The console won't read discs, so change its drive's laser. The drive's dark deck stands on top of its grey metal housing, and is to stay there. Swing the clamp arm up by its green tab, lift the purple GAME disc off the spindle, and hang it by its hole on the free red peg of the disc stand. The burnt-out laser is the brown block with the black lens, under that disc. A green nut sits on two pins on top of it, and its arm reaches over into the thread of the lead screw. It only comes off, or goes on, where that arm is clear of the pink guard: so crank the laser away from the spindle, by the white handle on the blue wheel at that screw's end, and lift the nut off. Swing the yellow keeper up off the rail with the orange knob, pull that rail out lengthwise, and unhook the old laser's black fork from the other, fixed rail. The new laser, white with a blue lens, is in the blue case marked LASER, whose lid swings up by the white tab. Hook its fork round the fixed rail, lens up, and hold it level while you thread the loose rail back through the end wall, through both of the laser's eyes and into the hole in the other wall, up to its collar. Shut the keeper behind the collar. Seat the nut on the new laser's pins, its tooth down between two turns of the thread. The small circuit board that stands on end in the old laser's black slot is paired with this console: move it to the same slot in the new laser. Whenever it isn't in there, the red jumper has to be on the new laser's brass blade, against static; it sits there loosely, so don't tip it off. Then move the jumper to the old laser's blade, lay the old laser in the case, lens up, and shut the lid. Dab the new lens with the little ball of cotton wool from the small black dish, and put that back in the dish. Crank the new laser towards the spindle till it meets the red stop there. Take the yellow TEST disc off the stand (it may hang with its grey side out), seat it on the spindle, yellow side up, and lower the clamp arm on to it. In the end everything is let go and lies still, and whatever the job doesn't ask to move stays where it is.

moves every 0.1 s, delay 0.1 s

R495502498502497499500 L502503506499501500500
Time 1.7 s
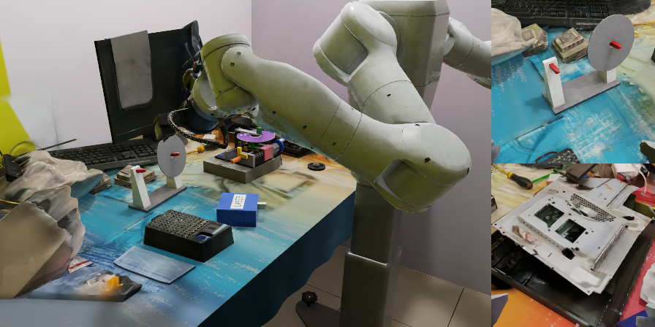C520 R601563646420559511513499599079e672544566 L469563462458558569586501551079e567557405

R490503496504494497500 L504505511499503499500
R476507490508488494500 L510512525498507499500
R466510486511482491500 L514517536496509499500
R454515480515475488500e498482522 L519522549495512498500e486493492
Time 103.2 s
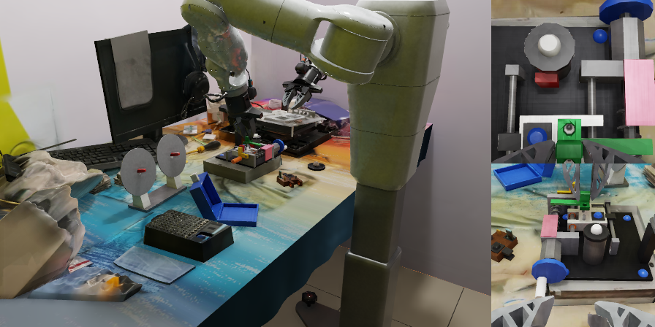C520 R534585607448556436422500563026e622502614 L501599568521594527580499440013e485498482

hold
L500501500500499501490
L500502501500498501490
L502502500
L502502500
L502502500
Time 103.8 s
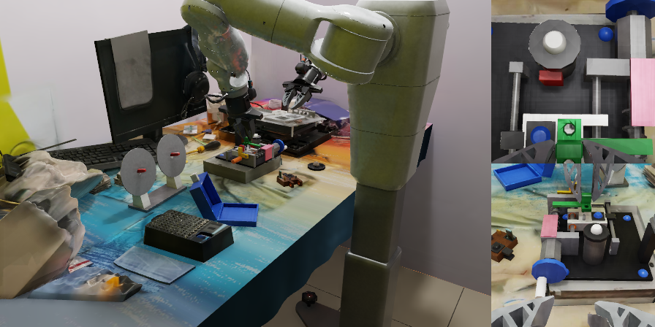C520 R534585607448556436422500563026e622502614 L500600568520594528581500441013e484498482

L502502500
L501503500
L501503500
L500503500
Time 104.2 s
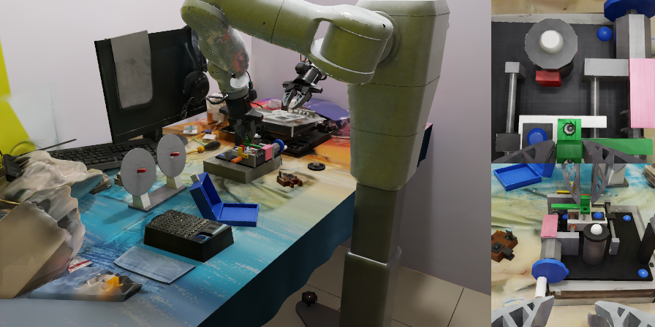C520 R534585607448556436422500563026e622502614 L501601568520594528581500441013e484499482

L499503500
L499503500
L500503500
L500503500
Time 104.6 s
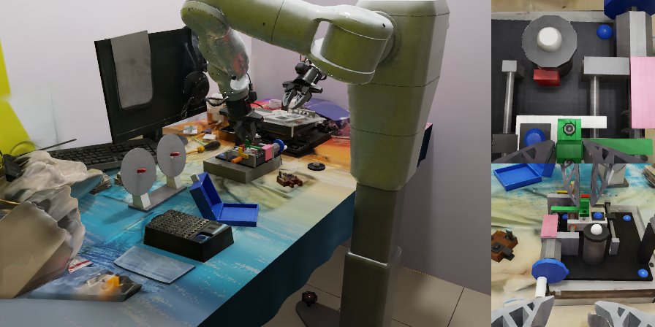C520 R534585607448556436422500563026e622502614 L501602568520594528581500441014e484499482

L499502499
L498501498
L497500498
L498500498
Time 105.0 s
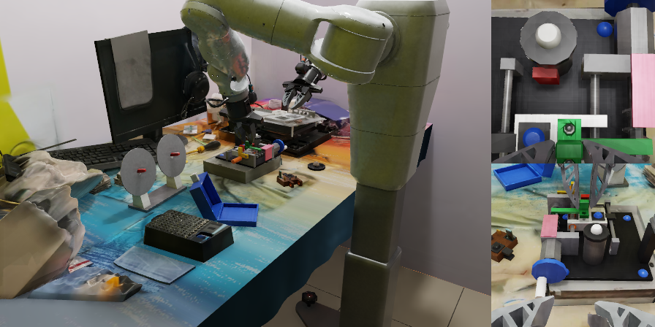C520 R534585607448556436422500563026e622502614 L501603568520594528581500441014e484500482

L498500498
L498500497
L497500497
L498501498
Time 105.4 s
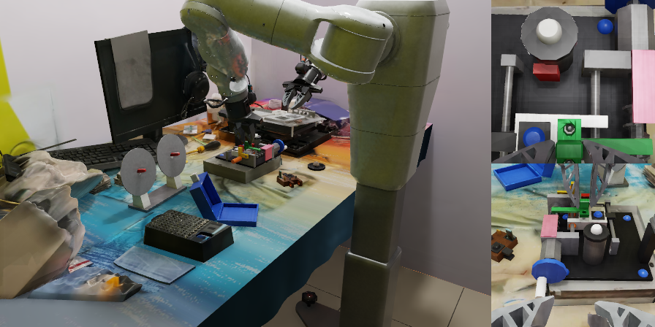C520 R534585607448556436422500563026e622502614 L500603567520594528581500441014e484500482

L499501499
L499502499
L499502499
L499503499
L499503500
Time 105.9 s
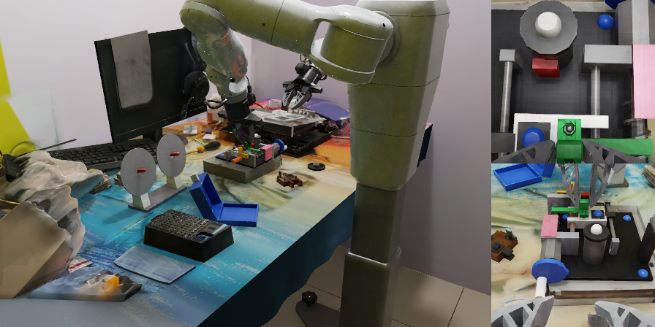C520 R534585607448556436422500563026e622502614 L500604567520594528581500441014e484500482

L499503500
hold
hold
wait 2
L499500500500500501514
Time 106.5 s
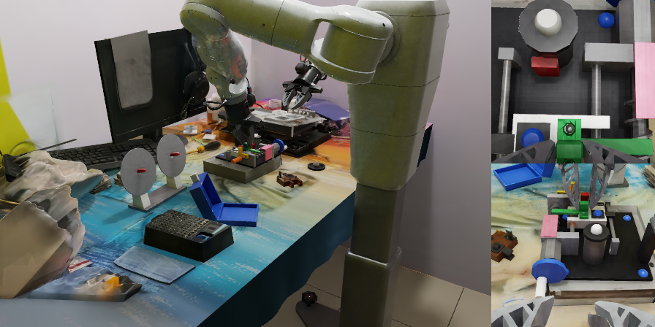C520 R534585607448556436422500563026e622502614 L500605567520594528581500441014e484501482

L499500500500500500512
L500500499500500500509
hold
hold
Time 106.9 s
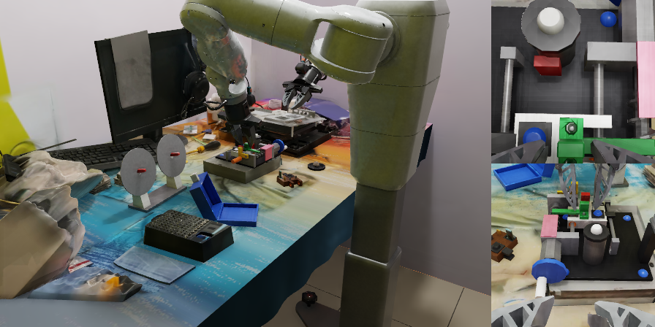C520 R534585607448556436422500563026e622502614 L500605567520594528581500441024e484500482

hold
L500495499
L500489500
L500480501500495500500
L501474501500491500500
L504478499499487500500
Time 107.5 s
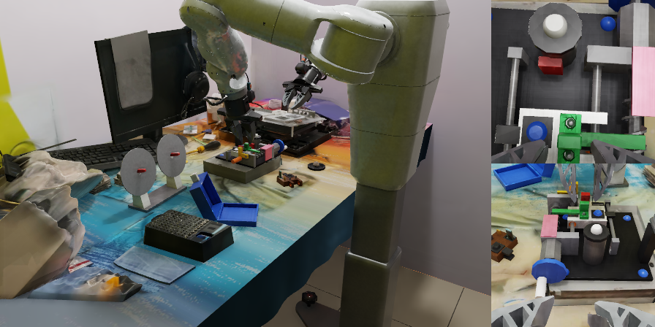C520 R534585607448556436422500563026e622502614 L499600567518594528584500446024e484499480

L508484496499485500500
L520493487498480500500
L530499479497476500500
L541506471497474499500e501495496
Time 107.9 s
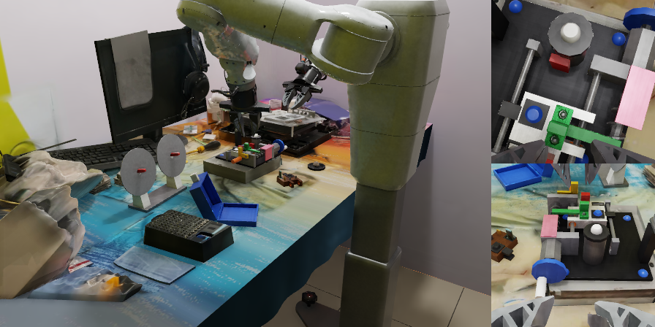C520 R534585607448556436422500563026e622502614 L505595562507595529597500476024e483497475

L543508469497472499500e505488506
L538510467495471501500
L536512469495473501500
L527515478496479501500
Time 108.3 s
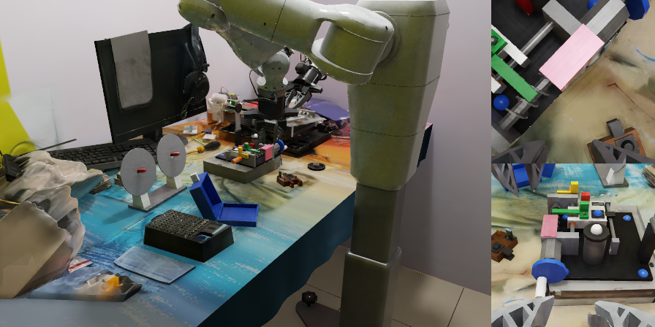C520 R534585607448556436422500563026e622502614 L518599552497596527599499515024e484496477

L521518484497483500500
L512522492498486499500
L507525496498489499500
L502520499498492500500
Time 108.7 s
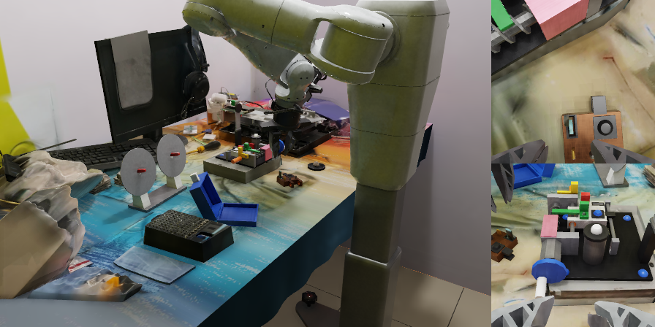C520 R534585607448556436422500563026e622502614 L525606547491597522592500538024e485500484

L501514499499495500500
L500507500
L500503500
hold
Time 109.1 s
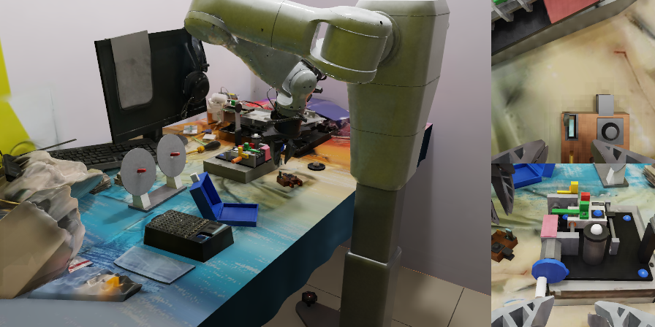C520 R534585607448556436422500563026e622502614 L525611546490597520590501544024e485504487

hold
L499503502
L499507503
L499514503
L499519504
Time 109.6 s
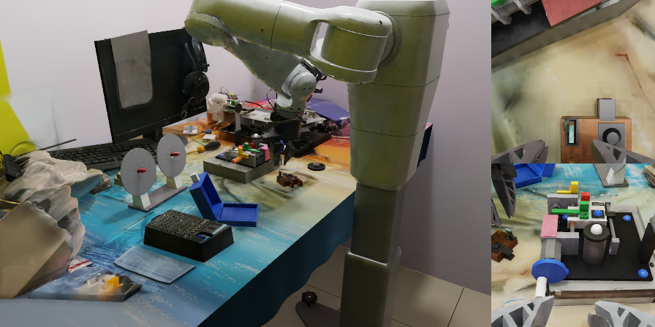C520 R534585607448556436422500563026e622502614 L525613547489597520590501544024e485505488

L499516502
L499510501
L500504501
L500502501
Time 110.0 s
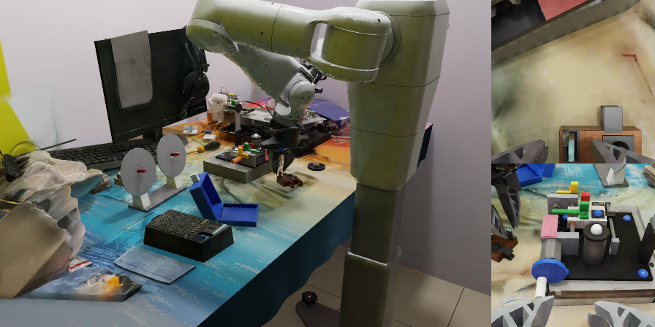C520 R534585607448556436422500563026e622502614 L524618548489597520590501544024e485508490

hold
hold
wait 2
L500500501500500499476
L500500500500500499476
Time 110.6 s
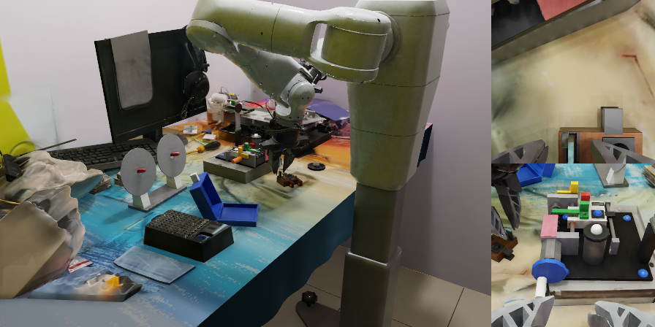C520 R534585607448556436422500563026e622502614 L524619548490597520590500544013e485508490

L499500500500500500488
hold
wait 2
L500493500
L500487500
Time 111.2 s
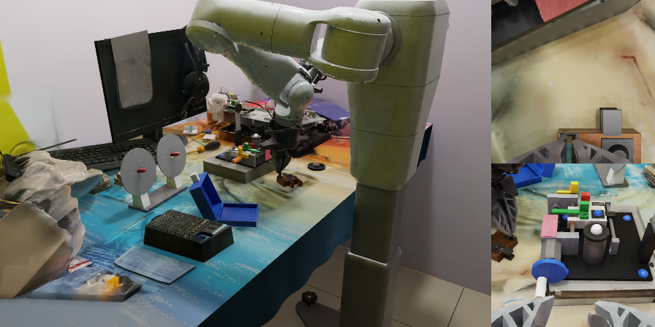C520 R534585607448556436422500563026e622502614 L524618548490597520590500544002e485507490

L498473500500498500499
L497464500500497500499
L490455503502493500499
L484452503502490500499
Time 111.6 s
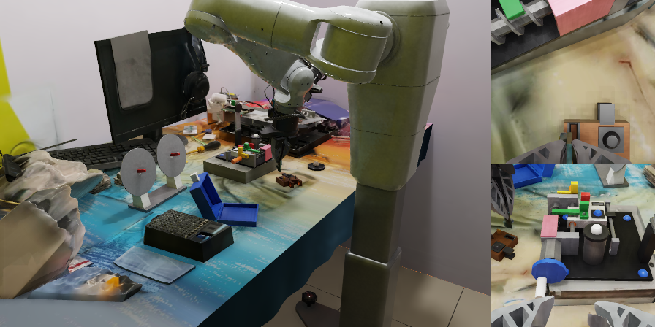C520 R534585607448556436422500563026e622502614 L523608548489598519588500548002e485502486

L475458510501488501499
L470466516501487501499
L459477525502485500499e495508491
L452485531502484500499e494517498
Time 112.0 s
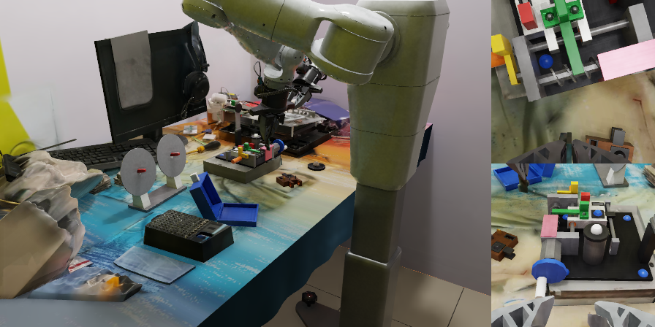C520 R534585607448556436422500563026e622502614 L513593551486598517578501562002e485496480

L455493532501485499499
L459494531500487499499
L467499524500489500499e499519511
L474503518501491500499e497524508
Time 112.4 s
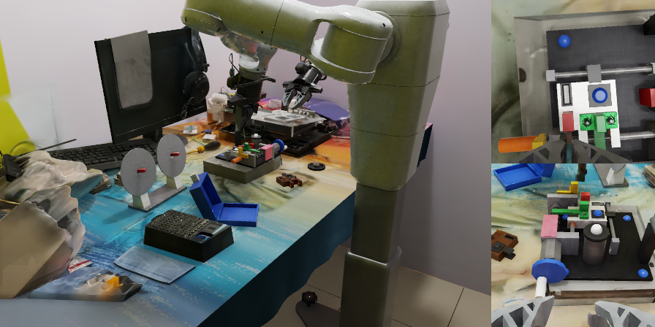C520 R534585607448556436422500563026e622502614 L495590563482597514565500576002e484501482

L490515510501495498499
L496522504
L501521500
L501515498e498519500
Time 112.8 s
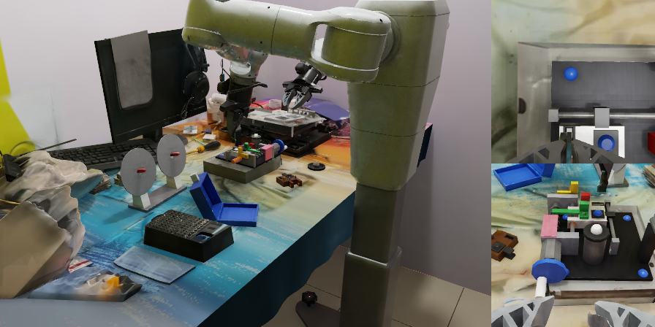C520 R534585607448556436422500563026e622502614 L490596566482597514560499580002e483508484

L501507500e498515499
L503503500
hold
hold
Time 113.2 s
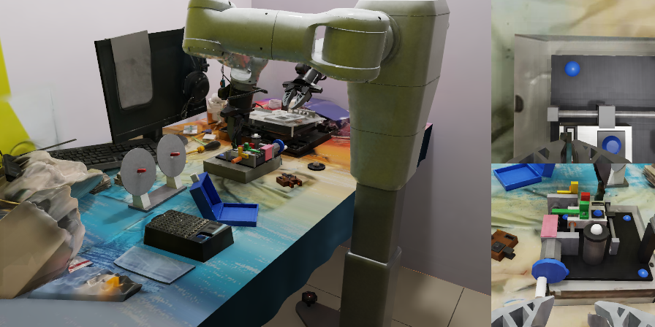C520 R534585607448556436422500563026e622502614 L490599566482597514560499580002e482512484

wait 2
L501500501
L501502501
L500503500
L500503500e499511500
L500503500e499512500
L502504500
L500502500
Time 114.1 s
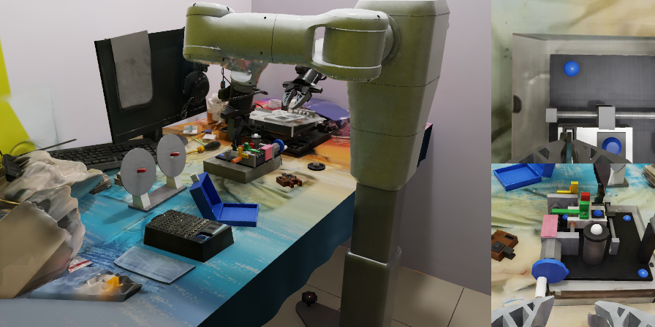C520 R534585607448556436422500563026e622502614 L490600566482597514560499580002e482515484

L500502500
L500503501
L500503500
L500503500
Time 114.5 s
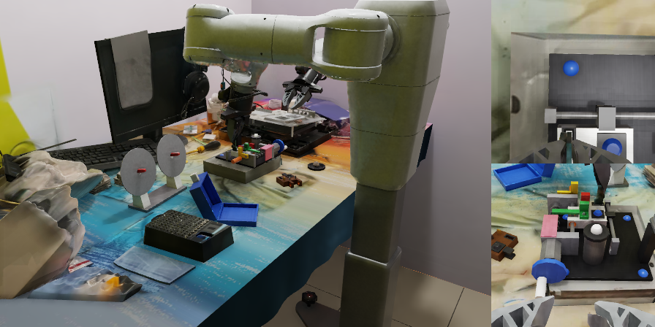C520 R534585607448556436422500563026e622502614 L490601566482597514560499580002e482516484

L500504500
L500504500
L500504500
L501502500e500507501
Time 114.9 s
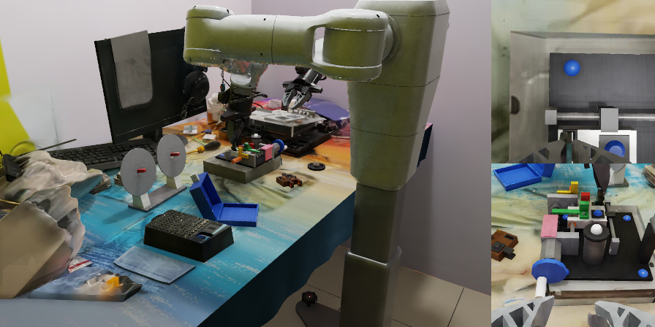C520 R534585607448556436422500563026e622502614 L490602566482597514560499580002e482517484

L501503500e500507501
L501503500
L500503500
L500503500
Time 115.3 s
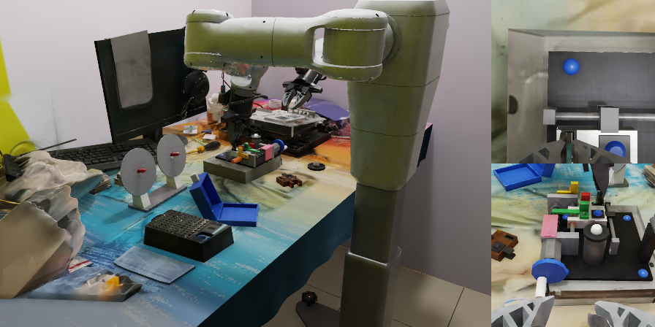C520 R534585607448556436422500563026e622502614 L490603566482597514560499580002e482518484

L500504500
L500503500
hold
hold
